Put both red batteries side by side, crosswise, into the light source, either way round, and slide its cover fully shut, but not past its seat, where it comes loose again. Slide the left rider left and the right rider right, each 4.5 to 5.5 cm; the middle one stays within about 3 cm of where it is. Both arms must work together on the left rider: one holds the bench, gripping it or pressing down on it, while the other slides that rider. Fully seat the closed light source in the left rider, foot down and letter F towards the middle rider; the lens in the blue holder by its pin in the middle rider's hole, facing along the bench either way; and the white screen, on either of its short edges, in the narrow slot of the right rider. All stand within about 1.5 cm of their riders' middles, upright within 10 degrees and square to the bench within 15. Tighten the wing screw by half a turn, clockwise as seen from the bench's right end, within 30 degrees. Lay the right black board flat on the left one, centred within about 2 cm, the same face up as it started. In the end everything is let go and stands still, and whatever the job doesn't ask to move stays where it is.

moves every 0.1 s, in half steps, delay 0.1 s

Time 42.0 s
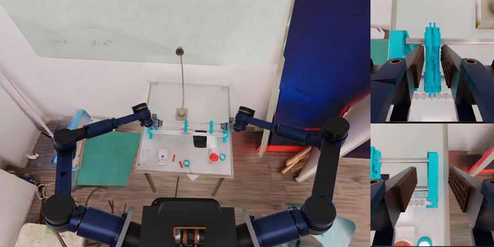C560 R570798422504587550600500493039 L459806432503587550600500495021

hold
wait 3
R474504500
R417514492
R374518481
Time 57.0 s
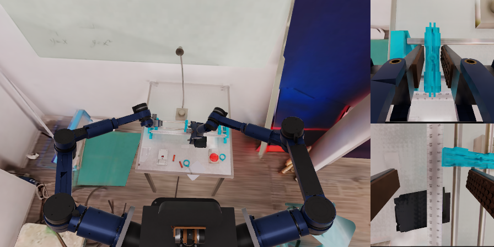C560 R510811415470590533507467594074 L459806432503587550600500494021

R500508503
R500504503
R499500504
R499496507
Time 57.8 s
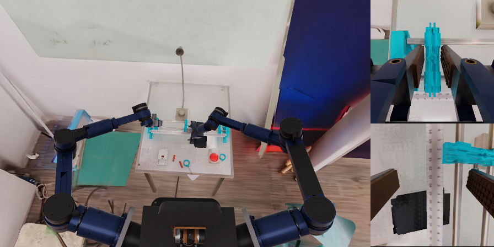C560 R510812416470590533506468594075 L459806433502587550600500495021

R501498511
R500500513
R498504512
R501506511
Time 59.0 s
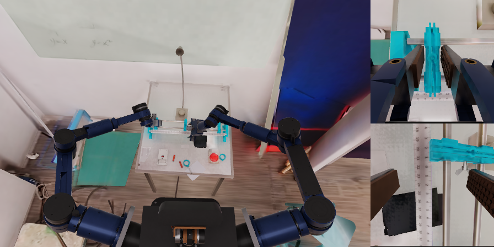C560 R510811420470590533507468594075 L458806433502586550600500495021

R501470496
R502490501
hold
hold
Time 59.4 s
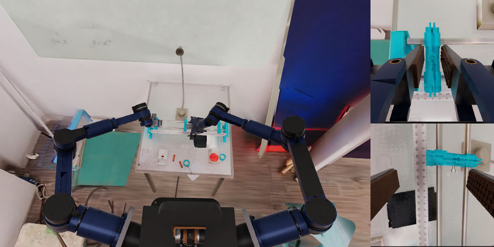C560 R510805419470589533507467594075 L458806433502586550600500495021

hold
R500476500
R500452500
R500468503
R499492502
hold
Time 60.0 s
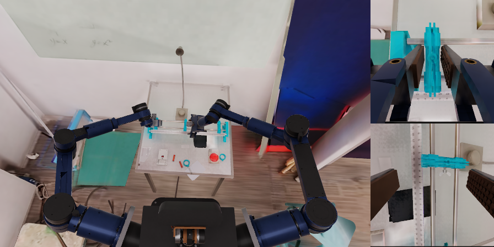C560 R510799419470589534506467594075 L458806433502586550600500495021

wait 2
R504500498
R512504494500504503500
R526510487498512506500
R537516479497516507500
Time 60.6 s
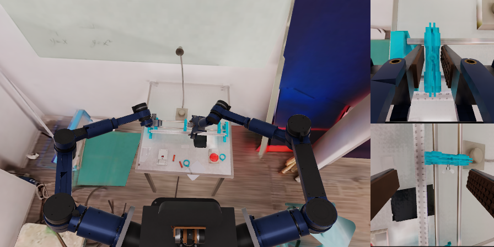C560 R512800418470589534510468594075 L458806433502586550600500495021

R544516471495518509500
R548516459494520513500
R551514449493520515500
R554512438492522517500
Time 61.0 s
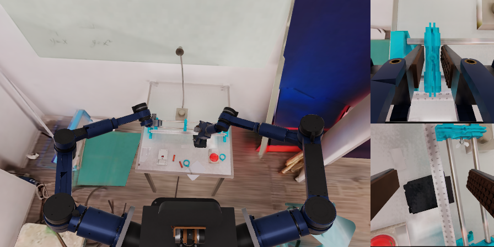C560 R520803410467588535526473593075 L458806433502586550600500495021

R552506434491522518500
R544502425491520518500
R540498422491520518500
R532496421489518517500
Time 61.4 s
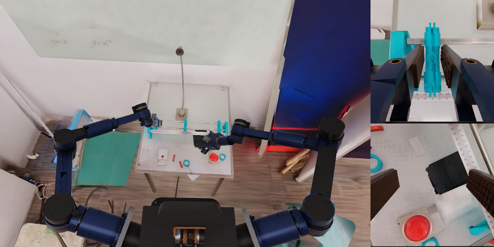C560 R530804394460585535545485588075 L458806433502586550600500495021

R526492426488514516500
R520490437490510512500
R516492451494510511500
R508496473497506507500
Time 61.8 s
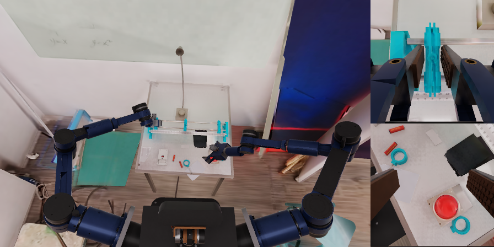C560 R534802379454583533555497584075 L458806433502586550600500495021

R505500491
R501500498
hold
hold
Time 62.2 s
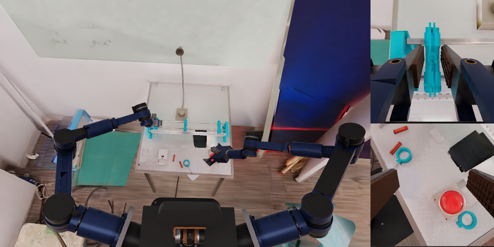C560 R535802377453582533556500583075 L458806433502586550600500495021

hold
L500500500500500500540
L500500500500500500540
L500500500500500500540
L500500500500500500526
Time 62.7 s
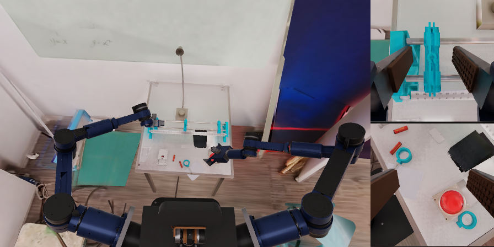C560 R535802377453582533556500583075 L459806433503586550600500494055

L500500500500500500514
L500500500500500500506
hold
hold
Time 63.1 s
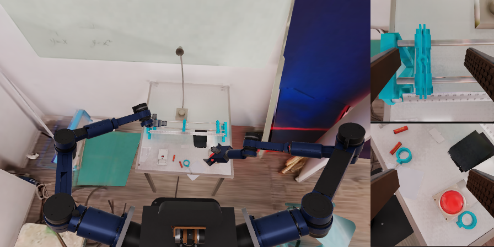C560 R535802377453582533556500583075 L459806433503586550600500494073

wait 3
L500456497
L499412494
L503440500
L499482504
hold
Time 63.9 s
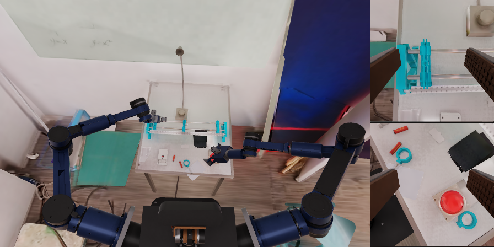C560 R535802377453582533556500583075 L459795432503586550600500494073

hold
L530508447489506501500
L589522325463522504500
L613520237450534508500
L577506282460530509500
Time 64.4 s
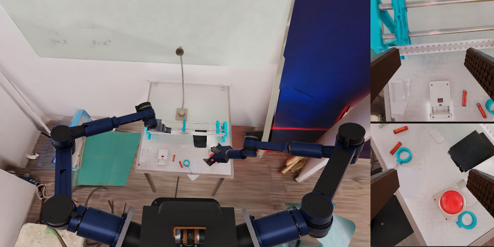C560 R535802377453582533556500583075 L470799407505594533599500484073

L533500404482516503500
L507498485
hold
hold
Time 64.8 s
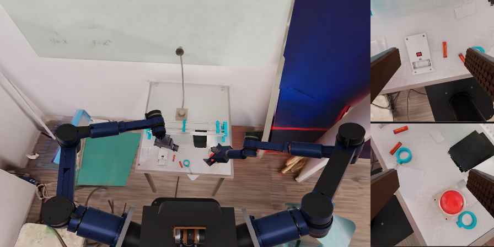C560 R535802377453582533556500583075 L478800386505598519596500473073

hold
L499496502500500500460
L500492500500500500460
L500494500500500500460
L500498500500500500476
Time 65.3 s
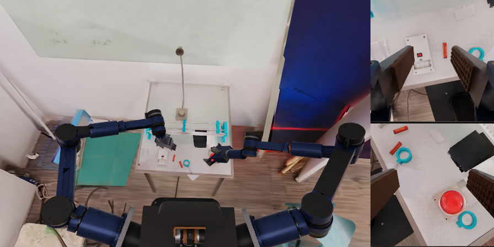C560 R535802377453582533556500583075 L478799386505598519596500473037

L500500500500500500493
hold
hold
L511526499497496498500
L535588495491488493500
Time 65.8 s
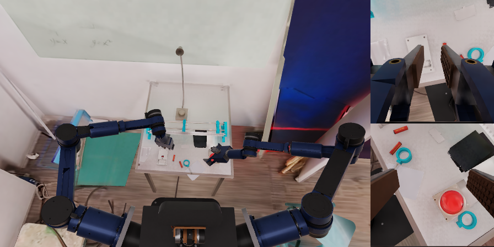C560 R535802377453582533556500583075 L479799387505598519597500474021

L547634486486484492500
L537612479488488496500
L514550486494496498500
L501512496
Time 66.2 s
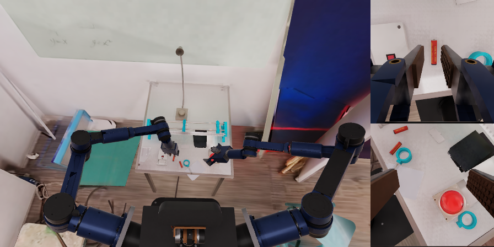C560 R535802377453582533556500583075 L486820383508599512598494482021

hold
hold
hold
L501514498
L502538497500498500500
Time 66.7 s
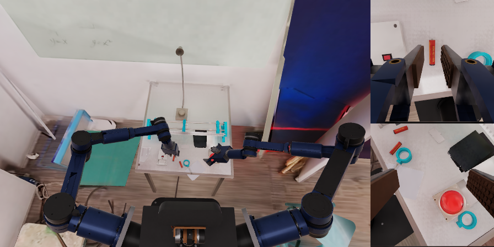C560 R535802377453582533556500583075 L486821384509599512598493483021

L500540497
L499520494
L500504497
hold
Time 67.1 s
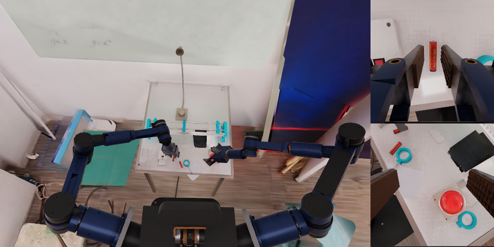C560 R535802377453582533556500583075 L486826384509599512598493483021

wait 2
L500502500
L500504500
hold
L500502500
L500504500
hold
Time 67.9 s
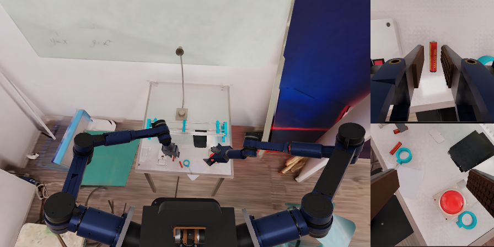C560 R535802377453582533556500583075 L486827384509599513598493483021

L500504500
hold
L500502500
L500504500
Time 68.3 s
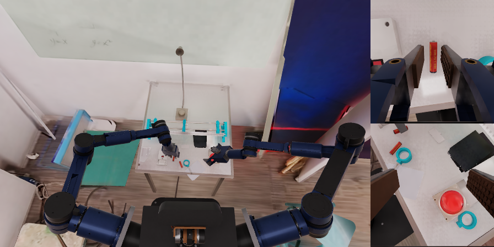C560 R535802377453582533556500583075 L486827384509599513598493483021

L500504500
L500504500
hold
L500504500
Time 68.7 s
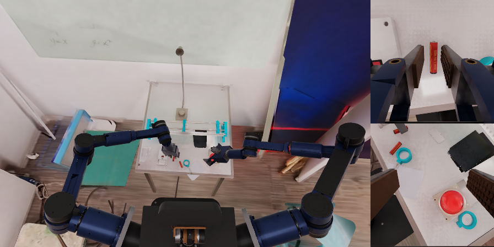C560 R535802377453582533556500583075 L486828384509599513598493483021

hold
L500504500
hold
L500502500
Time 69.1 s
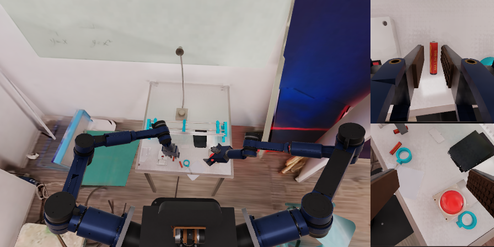C560 R535802377453582533556500583075 L486829384509599513598493483021

L500504500
L500504500
L500500500
hold
L500500500
L500498500
L498496499
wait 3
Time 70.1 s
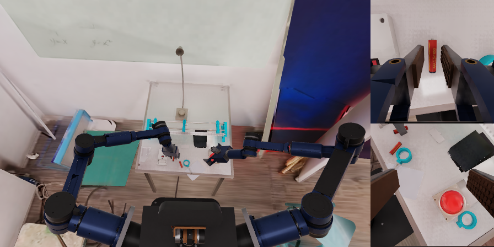C560 R535802377453582533556500583075 L486829383509599512598493483021

hold
L500500500500500500495
L500500500500500500495
L500500500500500500492
L500500500500500500493
L500500500500500500494
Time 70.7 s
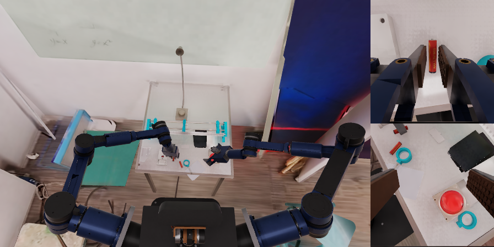C560 R535802377453582533556500583075 L486829383509599512598493483013

L500500500500500500495
L500500500500500500495
L500500500500500500495
L500500500500500500495
